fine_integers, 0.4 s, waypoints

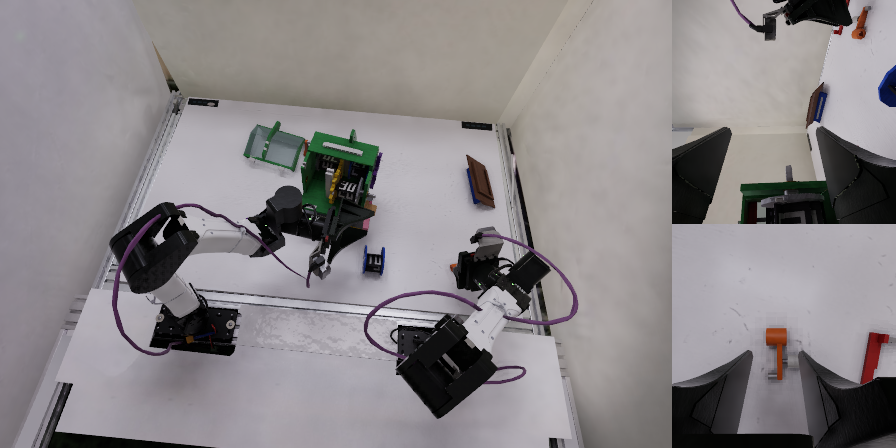R 202 -368 60, 75 23 -63, 29 -96 -1, 45. L 221 -92 204, -12 -99 -6, -7 7 -99, 83. Camera -161 -50 922, 47 3 -88, 10 -99 2
20173,-36844,5958,-26926,-3898,-12878,4523,22054,-9210,20375,-441,-21936,20504,8312

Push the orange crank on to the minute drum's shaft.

21889,-36363,2242,-26880,-4013,-12914,4474,22230,-9119,20280,-304,-21991,20462,8385
